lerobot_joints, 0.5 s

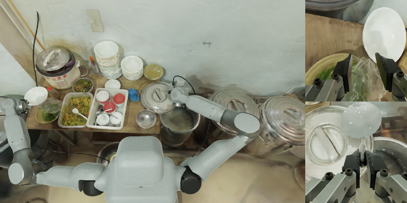R joints -109 -43 78 110 160 -14 57, 574 -218 202, 55 -8 -83, -16 -99 0, 12. L joints 28 -13 -17 -63 -149 14 -68, 496 788 154, 46 29 -84, 86 7 50, 32. Camera -97 -25 1246, 50 -3 -87, -2 -100 3
{"right_j1.pos": -109.3, "right_j2.pos": -43.1, "right_j3.pos": 78.5, "right_j4.pos": 110.0, "right_j5.pos": 159.8, "right_j6.pos": -13.7, "right_j7.pos": 57.2, "right_grip.pos": 12, "left_j1.pos": 28.1, "left_j2.pos": -12.9, "left_j3.pos": -16.9, "left_j4.pos": -63.0, "left_j5.pos": -148.9, "left_j6.pos": 14.1, "left_j7.pos": -68.2, "left_grip.pos": 32}

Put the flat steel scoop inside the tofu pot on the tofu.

{"right_j1.pos": -105.8, "right_j2.pos": -29.0, "right_j3.pos": 75.4, "right_j4.pos": 128.7, "right_j5.pos": 160.9, "right_j6.pos": -0.3, "right_j7.pos": 71.3, "right_grip.pos": 0, "left_j1.pos": 28.1, "left_j2.pos": -12.9, "left_j3.pos": -16.9, "left_j4.pos": -63.0, "left_j5.pos": -148.9, "left_j6.pos": 14.1, "left_j7.pos": -68.2, "left_grip.pos": 33}
